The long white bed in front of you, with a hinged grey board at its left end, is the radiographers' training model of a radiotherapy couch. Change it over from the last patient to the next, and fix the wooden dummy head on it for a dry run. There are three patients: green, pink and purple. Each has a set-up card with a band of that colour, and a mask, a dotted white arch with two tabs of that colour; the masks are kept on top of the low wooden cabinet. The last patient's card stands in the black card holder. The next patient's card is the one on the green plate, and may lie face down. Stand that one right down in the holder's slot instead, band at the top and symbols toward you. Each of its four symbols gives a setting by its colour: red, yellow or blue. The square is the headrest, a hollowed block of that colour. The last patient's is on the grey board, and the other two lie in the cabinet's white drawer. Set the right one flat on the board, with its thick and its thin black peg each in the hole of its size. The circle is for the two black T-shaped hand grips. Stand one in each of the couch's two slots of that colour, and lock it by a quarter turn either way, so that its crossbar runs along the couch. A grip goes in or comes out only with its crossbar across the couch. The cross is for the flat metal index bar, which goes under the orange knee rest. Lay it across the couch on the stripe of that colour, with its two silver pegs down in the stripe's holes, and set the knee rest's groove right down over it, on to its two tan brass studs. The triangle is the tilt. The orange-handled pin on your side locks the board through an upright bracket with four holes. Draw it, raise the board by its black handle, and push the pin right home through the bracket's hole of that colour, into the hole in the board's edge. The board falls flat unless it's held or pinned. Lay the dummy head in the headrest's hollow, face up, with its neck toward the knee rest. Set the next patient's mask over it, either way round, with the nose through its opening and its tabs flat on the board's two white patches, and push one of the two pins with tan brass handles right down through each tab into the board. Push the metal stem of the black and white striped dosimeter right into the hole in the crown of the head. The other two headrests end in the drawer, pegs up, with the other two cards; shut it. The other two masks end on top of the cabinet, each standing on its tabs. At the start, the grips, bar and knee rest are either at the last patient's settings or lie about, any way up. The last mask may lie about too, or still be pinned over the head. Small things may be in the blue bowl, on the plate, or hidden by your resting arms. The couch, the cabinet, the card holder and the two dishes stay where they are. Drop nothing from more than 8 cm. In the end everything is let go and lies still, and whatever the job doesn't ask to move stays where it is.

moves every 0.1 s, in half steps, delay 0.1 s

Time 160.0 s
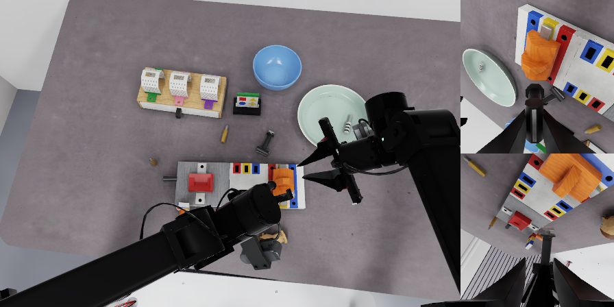C571 R540649293431572497540534415025 L520656282543580542415552487013

R556514523498520500500 L493524491482514524490
R531510513498512500500 L491518493489510515490
R510506505 L493520493484512520490
R500506500 L495524494478514528490
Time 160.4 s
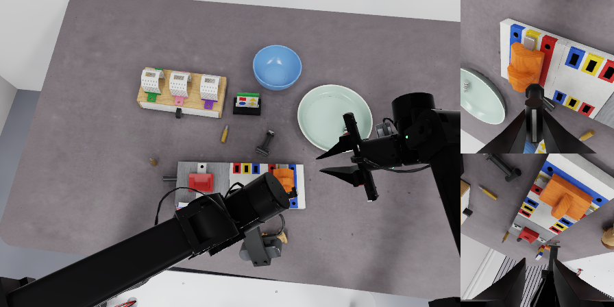C571 R547650295431573503532534412025 L519659282536587534410542489013

R500506500 L491532493473518535490
R500506500 L487534489471520537490
R500506500 L485532489471520537490
R500504500 L483532487471520537490
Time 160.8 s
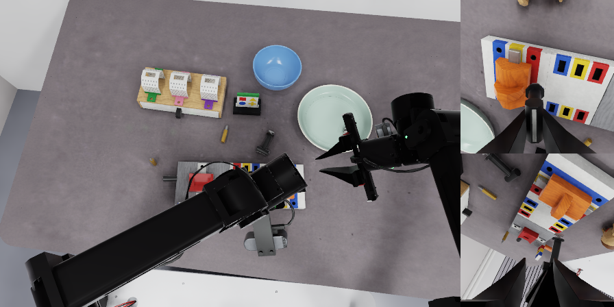C571 R547651295431572503532534412025 L520662282522596518403523493013

L483524487478512526490
L483522487480512524490
L487520491480514524490
L485522491478512524490
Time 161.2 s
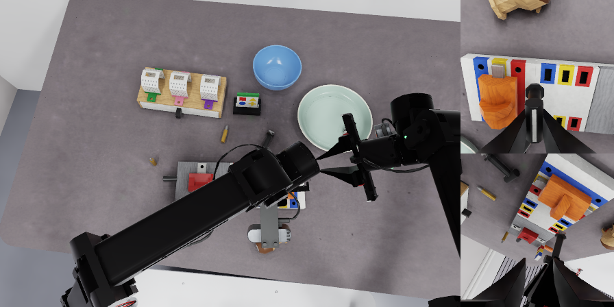C571 R547651295431572503532534411025 L520665282508599507400508500013

L481522492483508518490
L481520494491504511490
L488520495494502505490
L492516495494502505490
